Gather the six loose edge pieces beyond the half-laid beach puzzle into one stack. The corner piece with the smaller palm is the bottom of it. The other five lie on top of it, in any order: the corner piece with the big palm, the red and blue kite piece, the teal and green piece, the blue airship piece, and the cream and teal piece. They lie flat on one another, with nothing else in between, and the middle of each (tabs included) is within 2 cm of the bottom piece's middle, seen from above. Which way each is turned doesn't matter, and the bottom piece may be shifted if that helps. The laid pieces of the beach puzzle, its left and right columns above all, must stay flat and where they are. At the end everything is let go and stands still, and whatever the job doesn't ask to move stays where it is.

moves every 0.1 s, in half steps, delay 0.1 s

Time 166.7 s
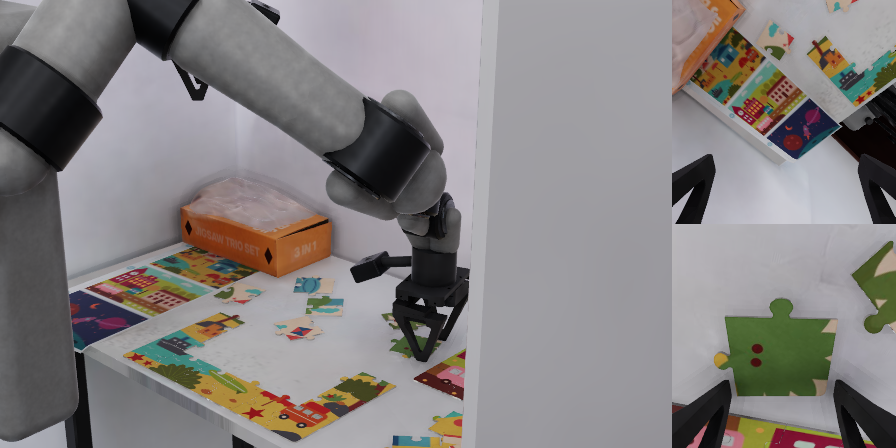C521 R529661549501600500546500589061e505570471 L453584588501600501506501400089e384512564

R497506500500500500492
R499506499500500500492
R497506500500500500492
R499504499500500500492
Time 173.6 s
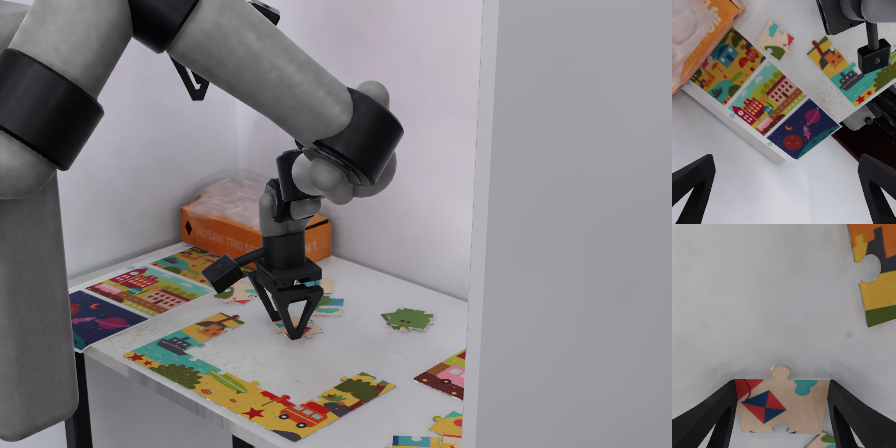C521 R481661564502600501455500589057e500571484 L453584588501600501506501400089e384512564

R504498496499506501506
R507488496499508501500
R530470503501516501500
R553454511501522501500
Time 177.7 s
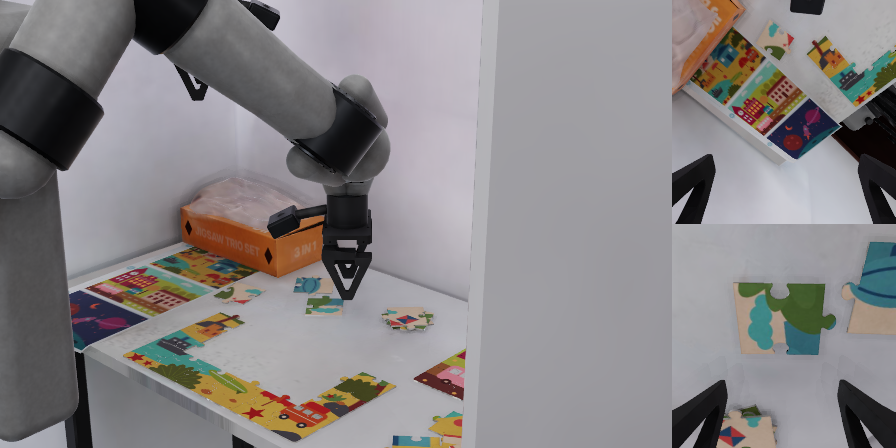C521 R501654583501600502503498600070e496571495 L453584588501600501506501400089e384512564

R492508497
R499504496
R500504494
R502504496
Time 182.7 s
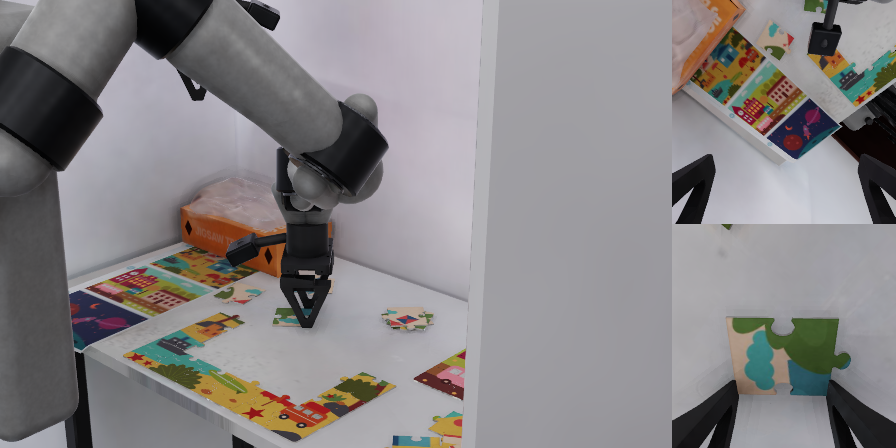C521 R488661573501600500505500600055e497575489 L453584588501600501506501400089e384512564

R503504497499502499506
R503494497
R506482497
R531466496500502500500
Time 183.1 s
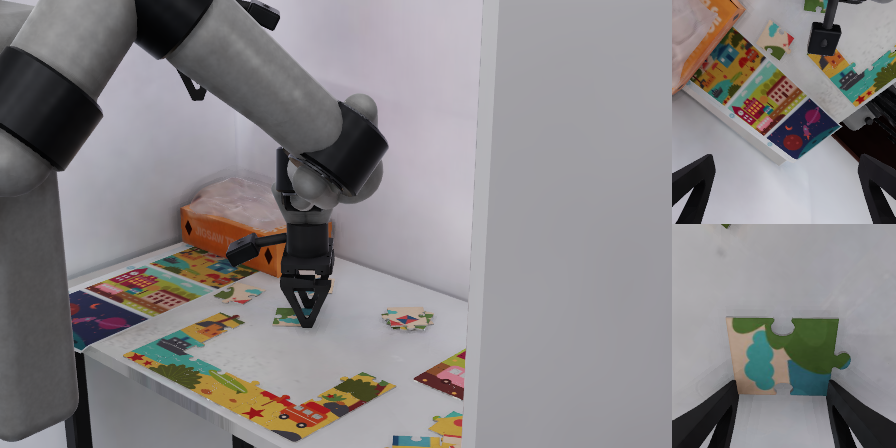C521 R488661573501600500506500600055e498574489 L453584588501600501506501400089e384512564

R553452495500504500500
R594456493500508500500
R611464497501508499500
R617486489500508500500
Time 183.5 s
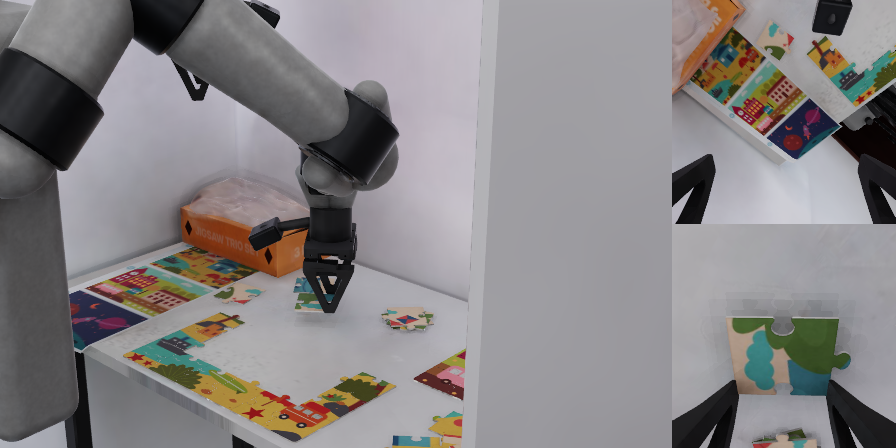C521 R502653573501600501508499600055e500571487 L453584588501600501506501400089e384512564

R615498484499508501500
R601504489500508500500
R584506494500506500500
R548506505
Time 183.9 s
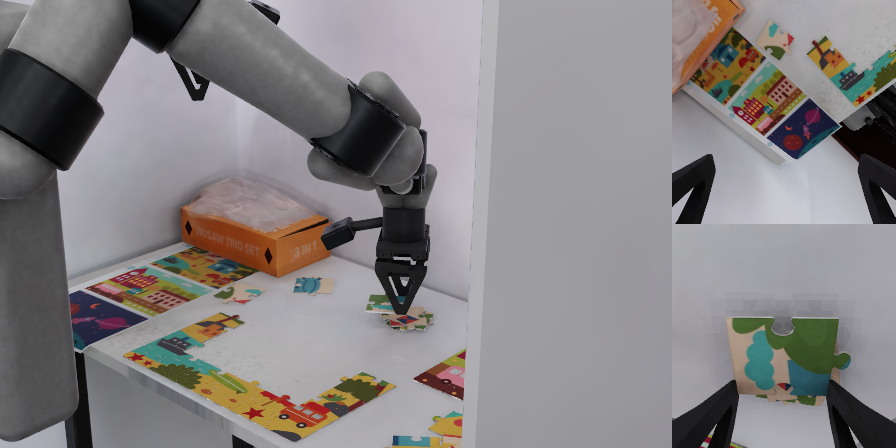C521 R525654569501600499515501599055e501569488 L453584588501600501506501400089e384512564

R524504511
R505502509
R500498508
R498494507
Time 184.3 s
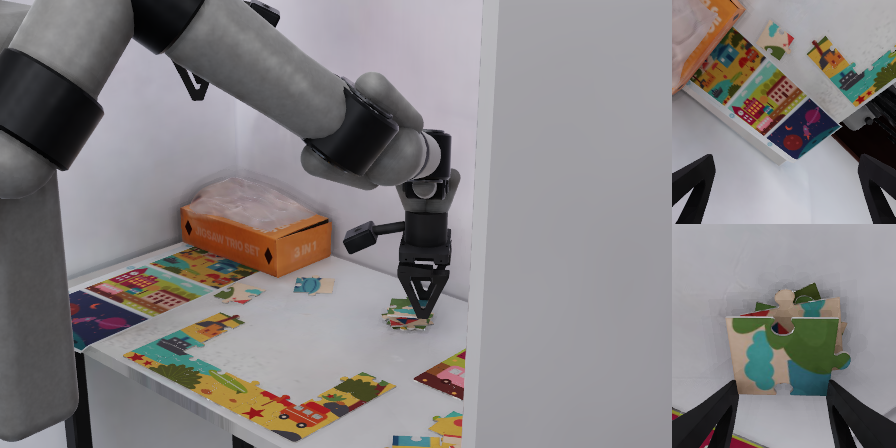C521 R528655569501600499514501599055e500569490 L453584588501600501506501400089e384512564

R498494507
R500494506
R501496504
R501496504
R501496504
R500496503
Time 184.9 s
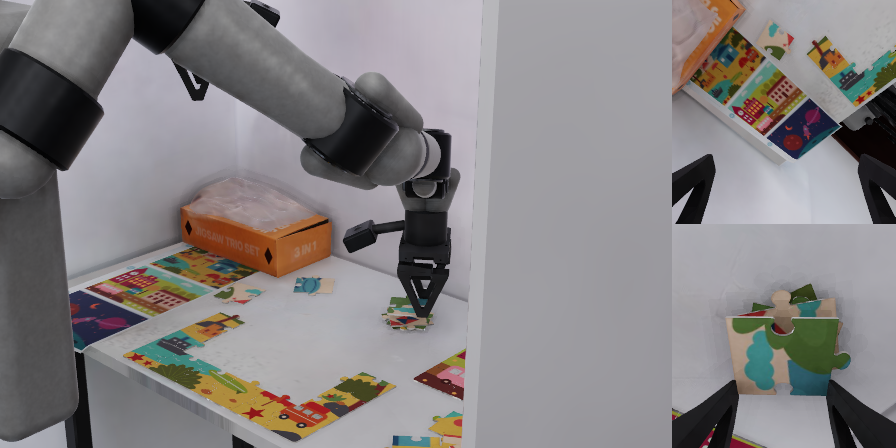C521 R528655570501600499514500599055e499570490 L453584588501600501506501400089e384512564

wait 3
R501512499501502499500
R501522499
R499522499
R497520497 Le508478479
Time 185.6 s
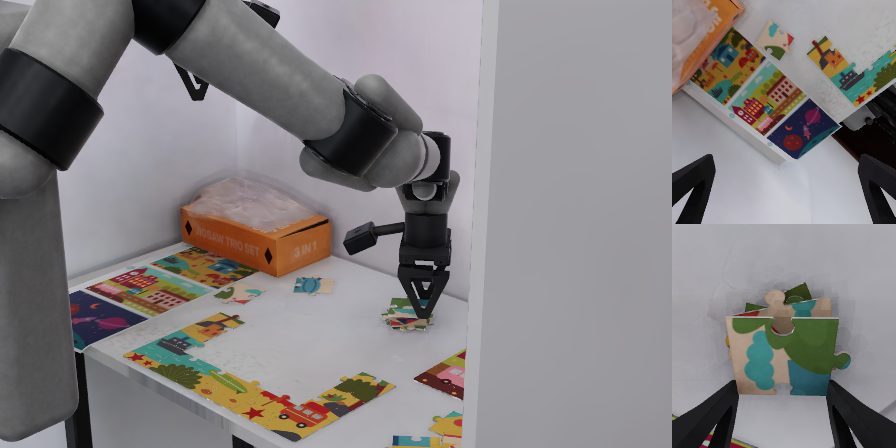C521 R528657570501600501514499599055e499570491 L453584588501600501506501400089e384511564

R500508500499502501514 Le508478479
R499504501499502501508 L504492499
L510492496
L494506500
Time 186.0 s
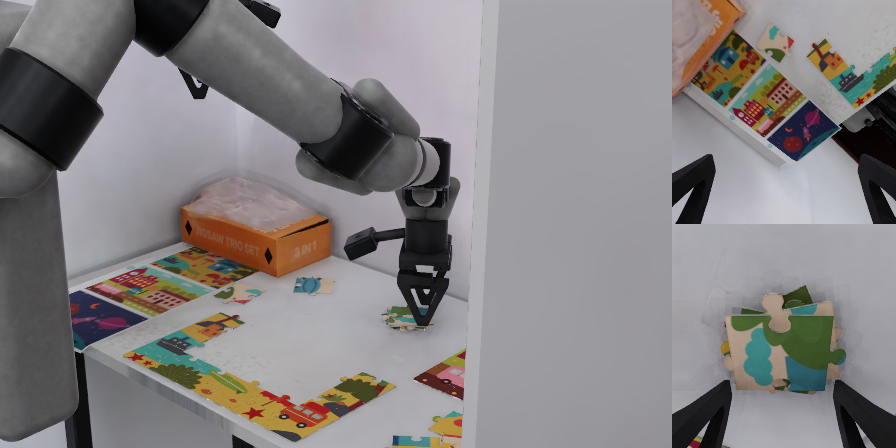C521 R528658571501600501515499599064e498571492 L453583588502600501506501400089e384510562

R500502497 L494508500
R502502496
R500490492 L506516500499504499500
R501478489 L507536502500508500500
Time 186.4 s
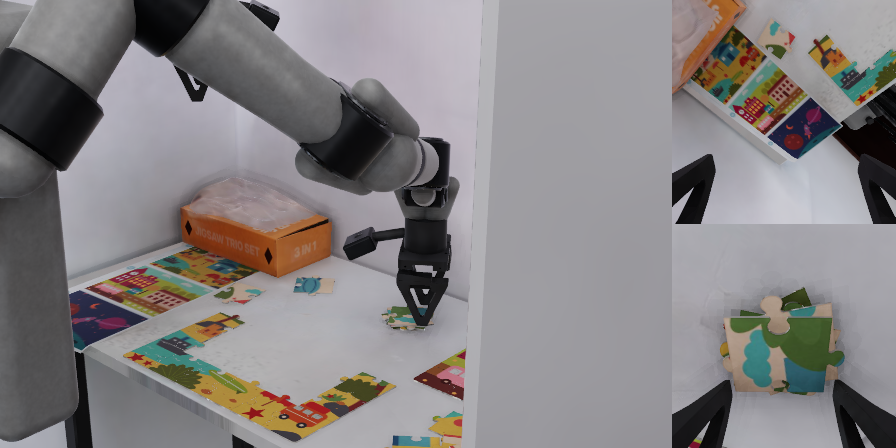C521 R528658571501600501515499599064e499570490 L453584588501600501505501400089e385510563

R495456464 L511570506501518501495
R499446431 L515600505500524503495e525530518
R506438400 L518616499497528503495e532538520
R510442377 L523614501499528501500
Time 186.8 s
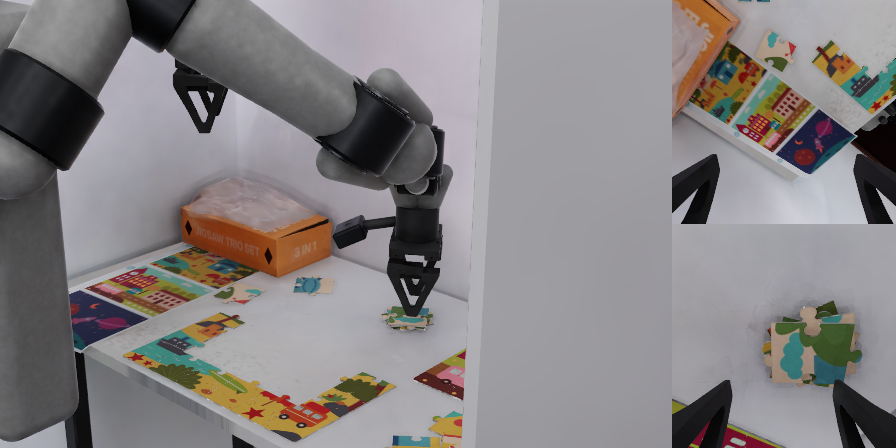C521 R524649561500600501514499599064e504564477 L456602588500600501491501400083e389516566

R505450366 L524612508500528500500
R503452367 L518618505500528503500
R503452370 L517622504500528503494
R499454371 L523618501499528501494
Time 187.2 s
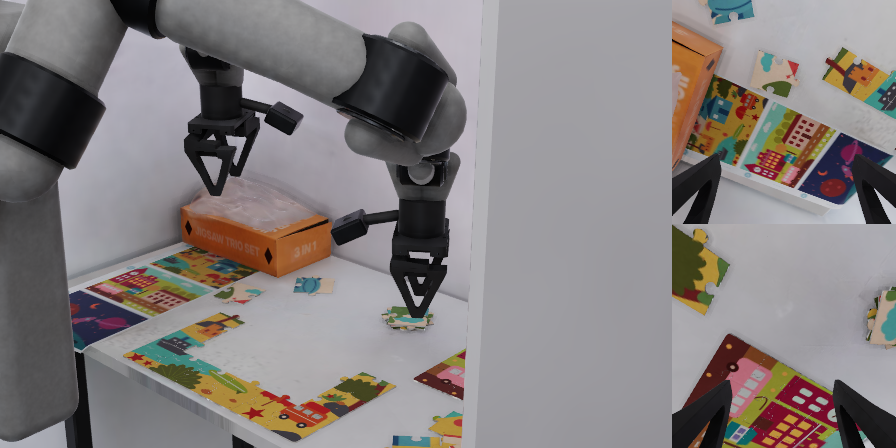C521 R524639536500600500514500599064e507550455 L461623590501600501472502404079e396526570

R496454371 L521616502499528501494
R496454371 L518618502499528501500
R497456387 L516606499499526501500
R495460402 L514592498499522501500
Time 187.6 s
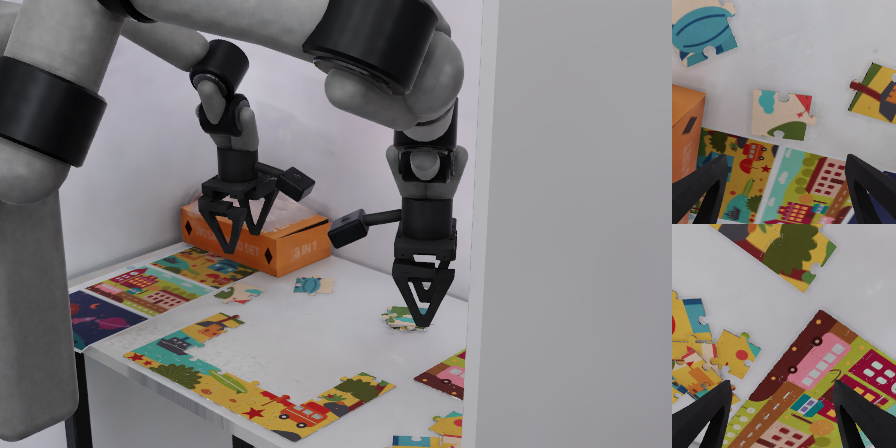C521 R523631513501600500514500599064e501537438 L465645592501600501455501411073e403538572

R493472433 L509562498499516501500
R492480456 L504540499500510500500
R492490480 L500520500501506501500
R489496494 L500508503
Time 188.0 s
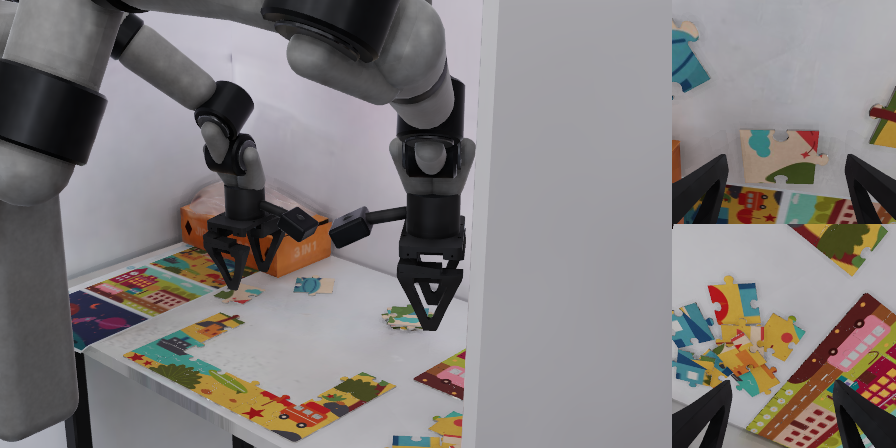C521 R523627503502600499515500599064e496531430 L467654591501600500449500414073e406545572

R490500498
R490500498 L498502504
R493500498 L498502504
L498502504
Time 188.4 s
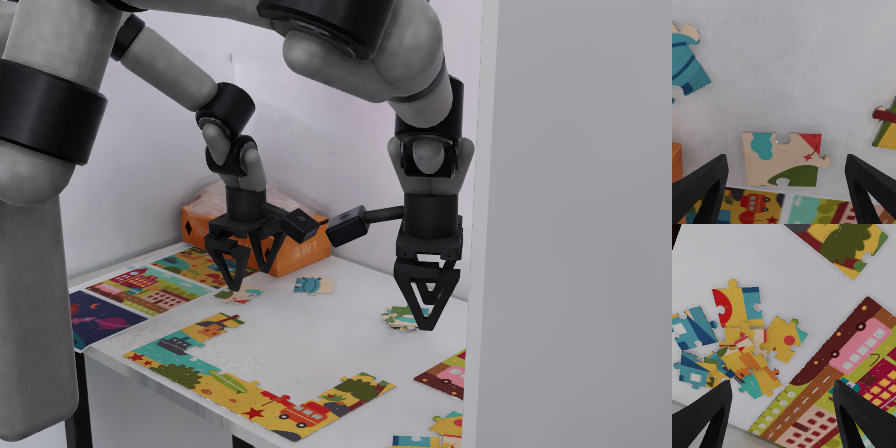C521 R523627503501600500515500599064e496530429 L467654591501600500448501414073e407545572

hold
hold
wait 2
L500506500
L500512500
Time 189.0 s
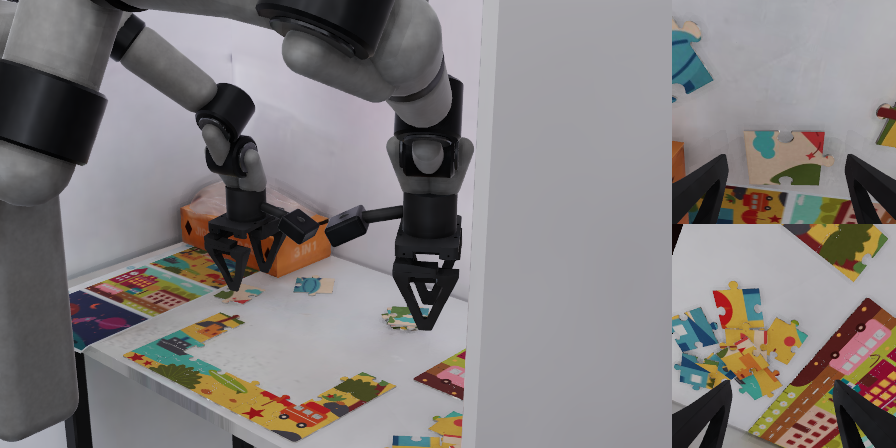C521 R522627503501600500515500599064e496530429 L467655592501600501448501415073e407546572

L501516499
L504516499
L506514500500502500500
L504514502
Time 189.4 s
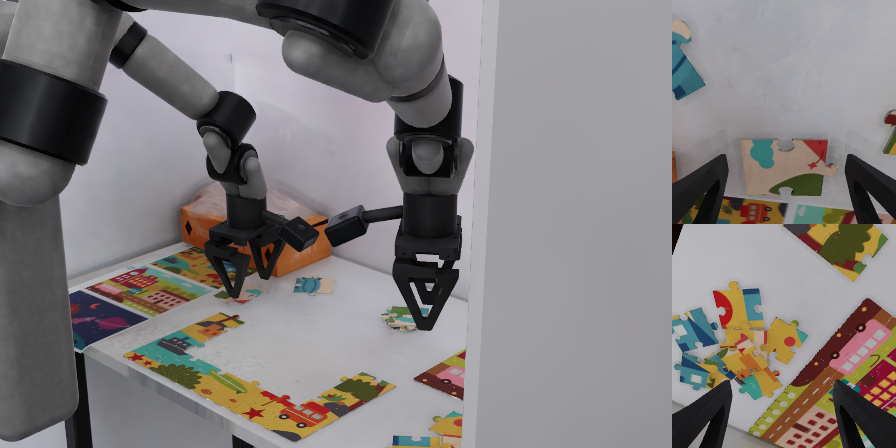C521 R522627503501600500515500599064e496530429 L467658592500600501448501415073e408548572

L503508500
L501506499
L503504500
L503504500
